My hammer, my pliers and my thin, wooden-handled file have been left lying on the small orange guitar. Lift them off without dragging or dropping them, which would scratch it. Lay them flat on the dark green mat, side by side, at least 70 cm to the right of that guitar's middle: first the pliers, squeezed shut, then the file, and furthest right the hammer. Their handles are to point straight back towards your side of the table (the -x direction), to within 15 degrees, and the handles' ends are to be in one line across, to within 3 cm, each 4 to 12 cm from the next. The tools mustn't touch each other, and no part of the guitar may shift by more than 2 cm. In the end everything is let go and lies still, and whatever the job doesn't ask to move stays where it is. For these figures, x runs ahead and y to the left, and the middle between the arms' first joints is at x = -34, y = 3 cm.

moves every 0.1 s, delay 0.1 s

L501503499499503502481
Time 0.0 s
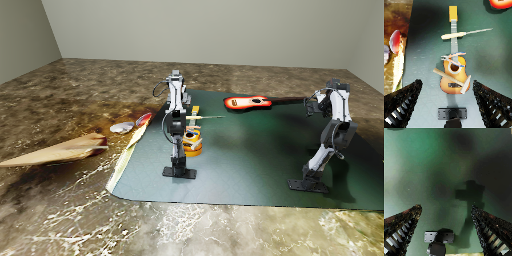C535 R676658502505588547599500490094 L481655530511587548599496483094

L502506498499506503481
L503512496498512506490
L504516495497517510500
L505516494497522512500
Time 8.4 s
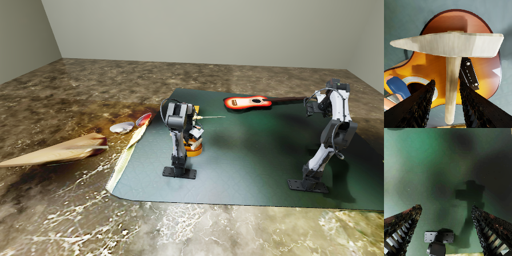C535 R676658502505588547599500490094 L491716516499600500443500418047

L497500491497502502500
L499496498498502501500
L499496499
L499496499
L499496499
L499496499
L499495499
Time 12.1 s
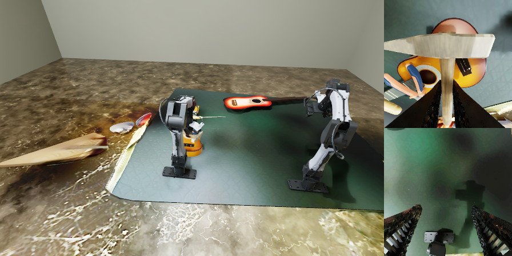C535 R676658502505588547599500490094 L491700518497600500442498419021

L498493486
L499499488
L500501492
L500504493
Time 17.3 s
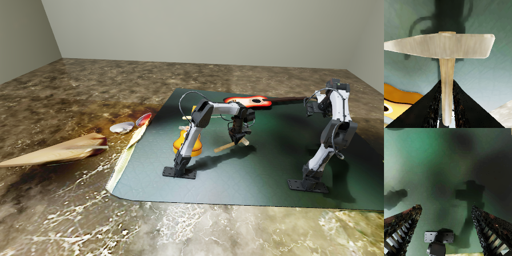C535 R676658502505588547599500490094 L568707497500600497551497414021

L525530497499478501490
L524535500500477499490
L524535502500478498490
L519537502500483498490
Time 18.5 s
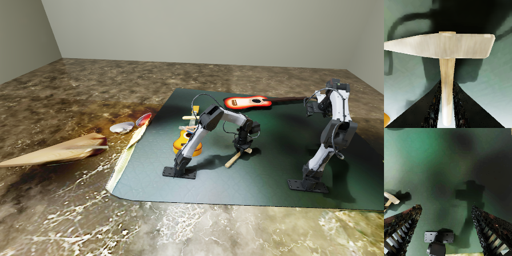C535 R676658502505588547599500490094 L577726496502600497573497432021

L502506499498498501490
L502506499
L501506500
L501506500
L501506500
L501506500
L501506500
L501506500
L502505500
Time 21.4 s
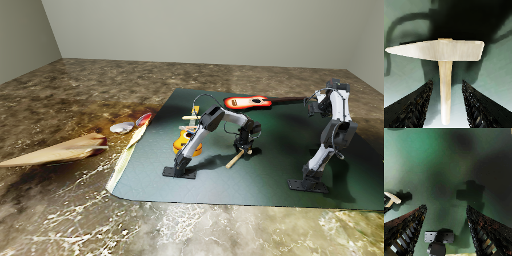C535 R676659502504588547599501489076 L579725497503600497574496433055

R472514499497503508500 L485464504500504502500
R471512498498505508500 L480460505500505502500
R469511497499506508500 L474456512501508500500
R468512497498507508500 L469456519502510499500
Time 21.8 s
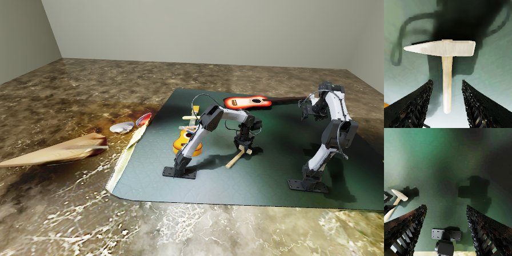C535 R666665502497591541599508489076 L578717498502600497573496432055

R467513497498508508500 L464459523502511499500
R468514498497509508500 L461470525502512500500
R469514498496510508500 L459479526502513500500
R469513498496510508500 L458486525502514500500
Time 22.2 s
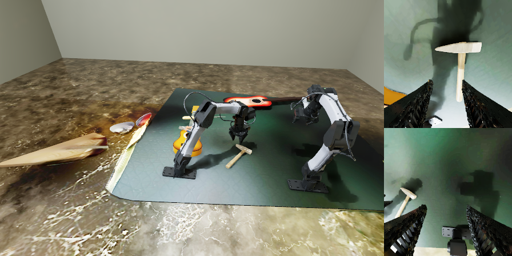C535 R655670501491593536597515484076 L569706508506600500569495427055

R480509498498508505500 L467493514501512502500
R480511498497508504500 L469495515501513501500
R477513499496508504500 L468496518502513501500
R470516499494508505500 L462496522503514500500
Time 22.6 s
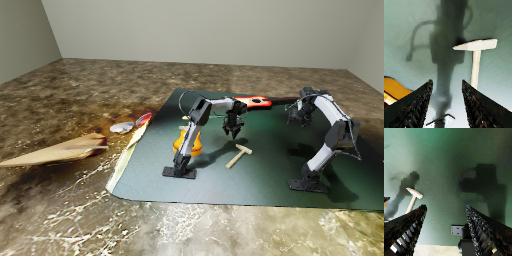C535 R646673500488594533596520478076 L560705515505600500563496422055

R479513499495507504500 L470495518503511499500
R480516500494508503500 L473494519504512499500
R477518500494508503500 L474494521504513499500
R470521499493508503500 L469496526505514499500
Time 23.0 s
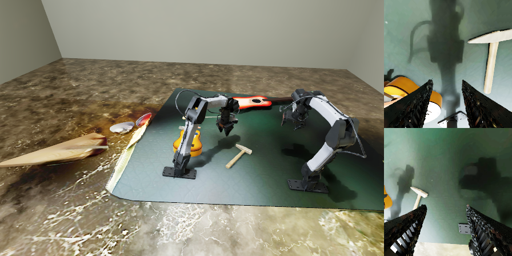C535 R638677500486595529593523473075 L551704522505600500557497418055

R479516500494507502500 L474496520504511499500
R480516500494508501500 L473496521505511499500
R478516500494509500500 L474495522506513499500
R470520498493508500500 L469495526506514499500
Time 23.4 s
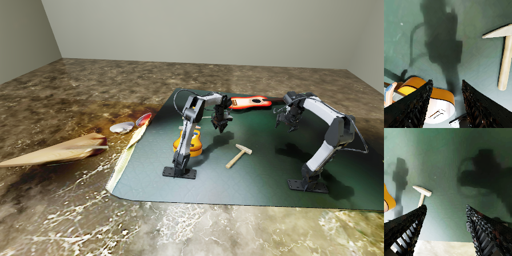C535 R630681500484596525591523467075 L542703530505600502552499414055

R479517498494507500500 L475495520506511499500
R481517499494508500500 L475495521506511499500
R479518499494509499500 L474494522506513500500
R472521498493508499500 L470494527507514500500
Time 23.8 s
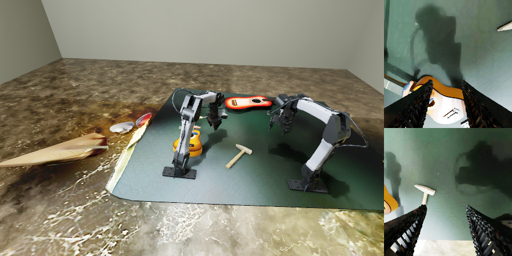C535 R622685500484597520589522460075 L534703538505600504546501411055

R479517498494506499500 L476494522506511500500
R480515499495508498500 L477493524507511500500
R478515498495508498500 L478492527507513500500
R471518497494508497500 L474491533508514500500
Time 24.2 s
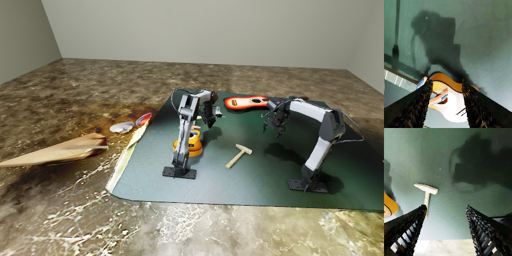C535 R614691499486598514587519455075 L525702544505600506539504408055

R478512500496507498500 L479494527507511500500
R478509502497508498500 L478500526505511502500
R476508503498508498500 L477504527504512503500
R470511501497508497500 L473503533504513503500
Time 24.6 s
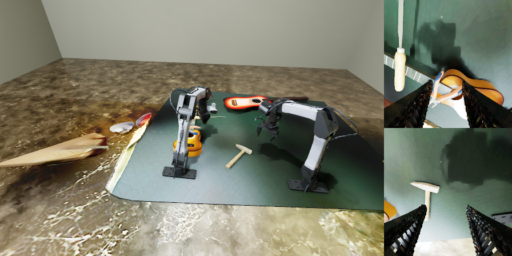C535 R606696498488599510585515449075 L517698553506599512533509406055

R478510500497506497500 L477505525503510503500
R479510501497507497500 L476505524503511503500
R477510501497508496500 L476505524503512504500
R470513500497508496500 L473504531503513504500
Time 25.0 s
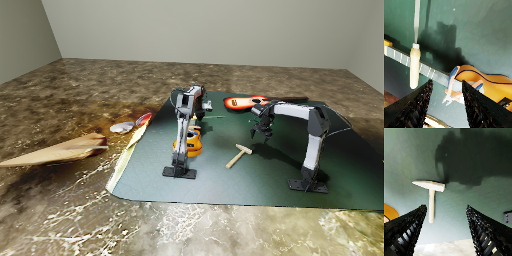C535 R598700499490599507582513444075 L509698561505599516527514405055

R478511498497506496500 L477505524502510504500
R480512498497507495500 L475506522501510504500
R479511499498508495500 L475507521500512505500
R474513499497508494500 L473506525501512505500
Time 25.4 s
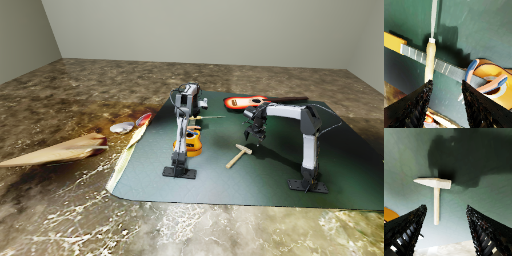C535 R589705499492600505579510440075 L501696571504598521520519404055

R481512495497506494500 L476508518499510505500
R486511496497506494500 L478509512498509505500
R491508495497506494500 L482509509497509504500
R491508496498505494500 L484508509498508504500
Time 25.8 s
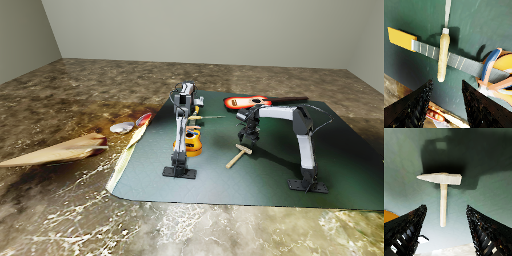C535 R581708500493600504576508436075 L493696578502597523514523404055

R494508494497504493500 L485509508497507504500
R497508493497503493500 L486510505497506503500
R499506494497502493500 L488511504497505503500
R501506493497502493500 L490511502496505503500
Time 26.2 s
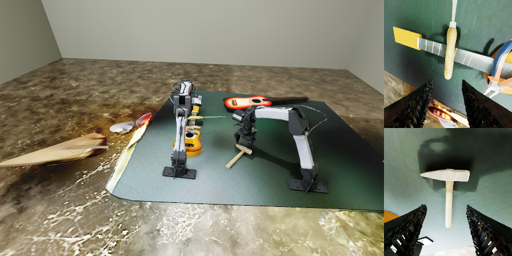C535 R577710500494600504574508434075 L489695582501597525510524404055

R502506492496502493500 L491511503496505502500
R502506491496502493500 L491511503497504502500
R502506491496501492500 L490512502496504502500
R504505491496501493500 L493511500496504502500
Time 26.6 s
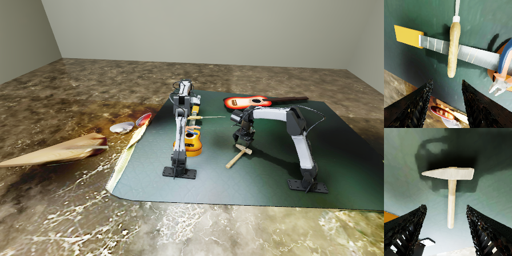C535 R574712500494600504573507432075 L487695583501597525508525403055

R506504491497501493500 L495511499496503502500
R509503491497501493500 L497512496496503501500
R509503491497500493500 L498512496496503501500
R509503491497500493500 L498512497496503501500
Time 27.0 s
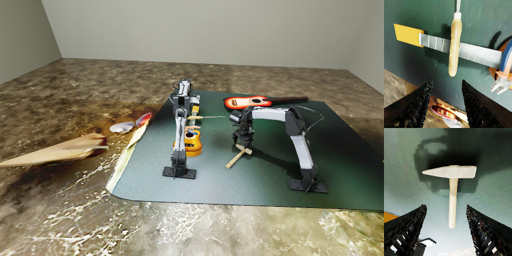C535 R574712500494600504573507432075 L487695584501597525507525403055

R509503491497500493500 L498512497496502501500
R509503491497500493500 L498512497496502501500
R509503491497500493500 L498511497497502501500
R509503491497500493500 L498511498497502501500
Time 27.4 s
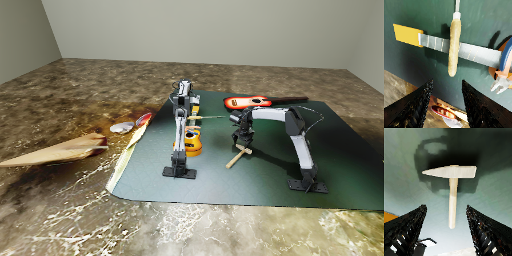C535 R574712500495600504573506432075 L487695584501597524507524403055

R508503492497499494500 L498511498497502501500
R507502494497500495500 L498511498497502501500
R505501497498500497500 L498511498497502501500
R504500499 L498511498497502501500
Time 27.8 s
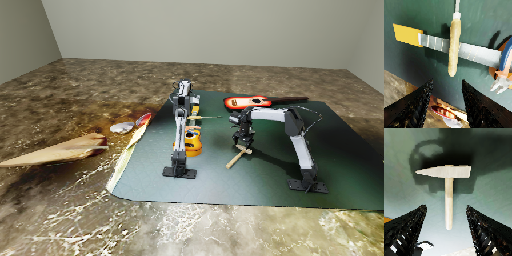C535 R575713498499600502573502432075 L487695584501597524507524403055

R503500499 L498511498497502501500
R503500499 L498511498497502501500
R503500499 L498510498
R503500499 L499508498
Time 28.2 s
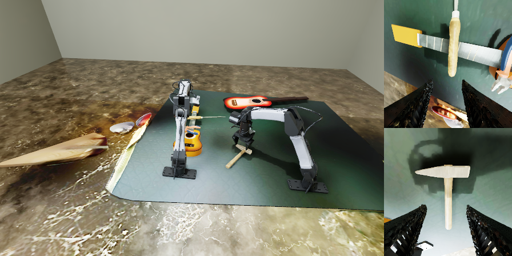C535 R575713498499600502573502432075 L486696584500597524505524403055

R503500499 L499508498
R502500499 L499507498
R502500499 L499507498
L499507498
L499507498
L499507498
L499506498
L499506498
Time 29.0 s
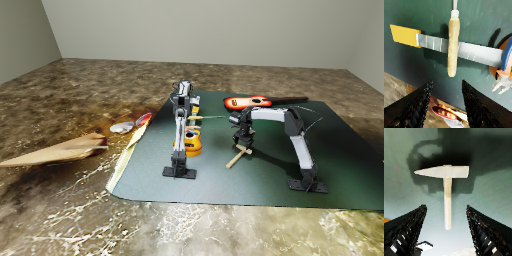C535 R576713498500600501573501432075 L486696584500597523505523403055

L499506498
L499506498
L499505498
L499505498
L499505498
L499505498
L499505498
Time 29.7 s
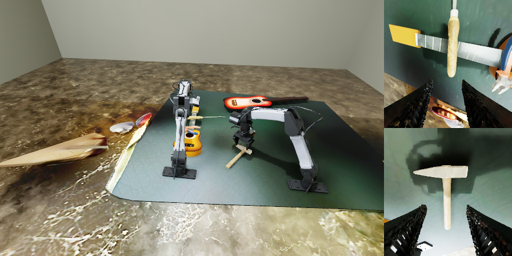C535 R576713498500600501573500432075 L486697584500597523505523403055

L499504499
L499503499
L499503499
L499503499
L499503499
L499503499
L499503499
L499503499
R499505500500500500479 L499507499
R499509499500500500479 L499512500497500500500
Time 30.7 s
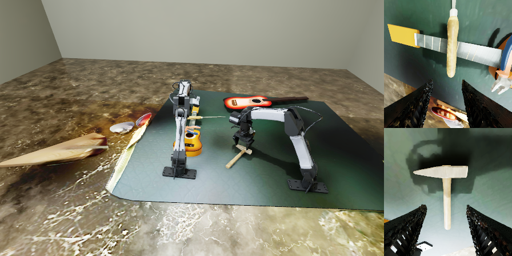C535 R576713498500600501573500432065 L486698583500598522505522402055

R498519498500499500490 L500521502496500501500
R498527498 L500523505496500501500
R498529497 L501519506497500500500
R496528498 L501516507498500500500
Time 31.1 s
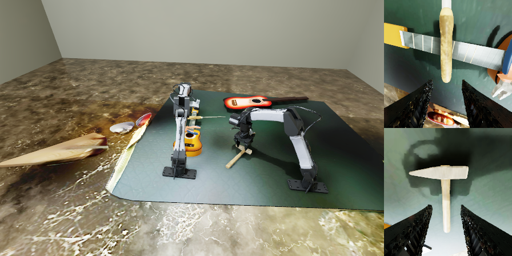C535 R577717497502600499573498432055 L486706582500599514505514401055

R494524500 L501511508
R494521500502499502500 L501506509
R495520500 L501505509503501500500
R496518499 L501507508
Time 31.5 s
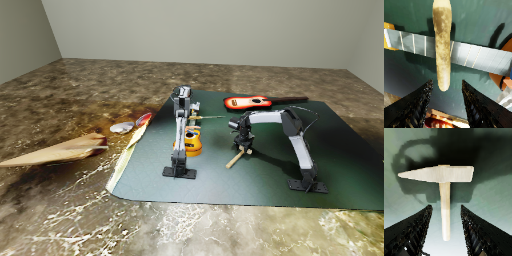C535 R576722497501600500573499432055 L486709583500599512504512401055

R497517499 L501510507
R497517498 L501512506500500500500
R497517498 L501513506
R497516498 L501510506
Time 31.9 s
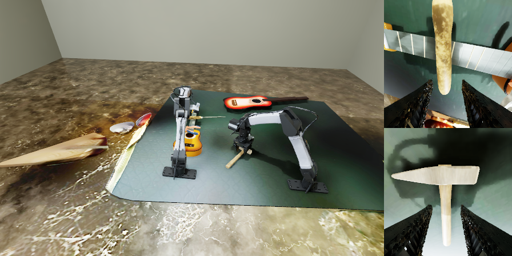C535 R576725497501600500573500432055 L486713583500599511504511401055

R498513498 L501504507
R498510498 L500500506
R499508498 L500500505
R499508497 L500500505
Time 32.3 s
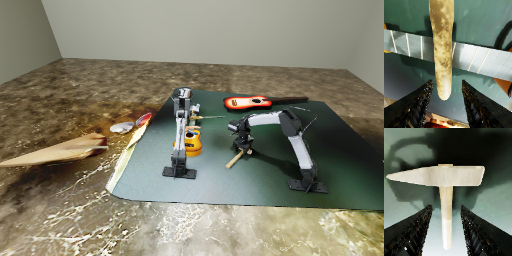C535 R576727498501600501573500432055 L486714584500599511504511401055

R499508497 L500500504
R499508497 L500500504
R499508497 L500500504
R499508497 L500500504
R499508497 L500500504
R499506498 L500500504
R499504499 L500500504
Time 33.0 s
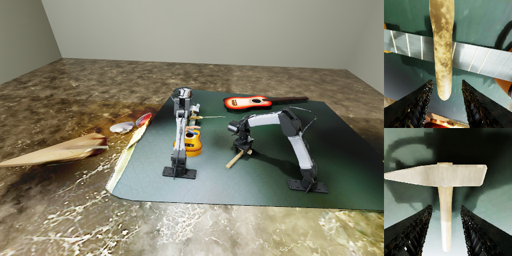C535 R576728497501600501574500433055 L486714584500599511504511401055

L500500504
L500500504
L500500502
hold
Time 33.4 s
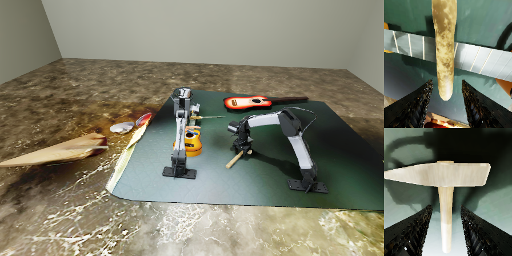C535 R575729497500600501574500433055 L486714584500599512504512401055

hold
hold
hold
hold
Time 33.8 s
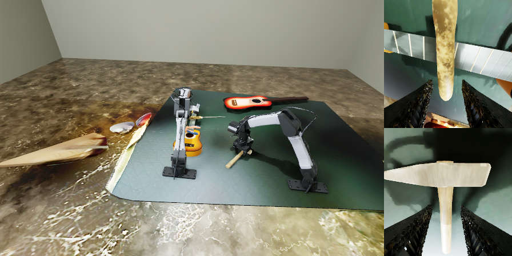C535 R576729497500600501574500433055 L486714585500599512504512401055

hold
hold
R500499500500499500460 L500500501500500500460
R500499500500499500460 L500500500500500500460
